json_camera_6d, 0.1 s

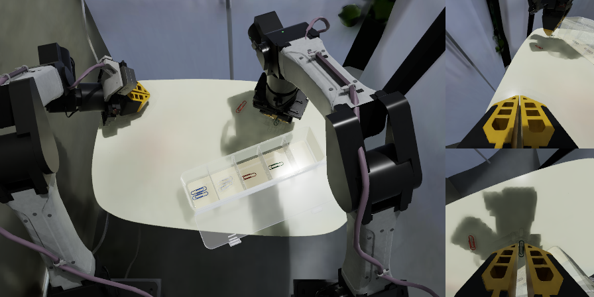R 116 -70 897, 8 36 93, 91 36 -21, 7. L -166 -110 921, 88 -7 47, 25 91 -33, 0. Camera 853, -1 -33 -94
{"right": {"position": [0.116, -0.070, 0.897], "rotation": [0.413, -0.861, 0.298, 0.908, 0.362, -0.213], "gripper": 0.007}, "left": {"position": [-0.166, -0.110, 0.921], "rotation": [0.404, -0.410, -0.818, 0.253, 0.909, -0.331], "gripper": 0.000}}

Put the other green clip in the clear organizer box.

{"right": {"position": [0.104, -0.107, 0.844], "rotation": [0.519, -0.820, 0.243, 0.854, 0.485, -0.187], "gripper": 0.000}, "left": {"position": [-0.166, -0.110, 0.921], "rotation": [0.402, -0.410, -0.819, 0.253, 0.909, -0.331], "gripper": 0.000}}
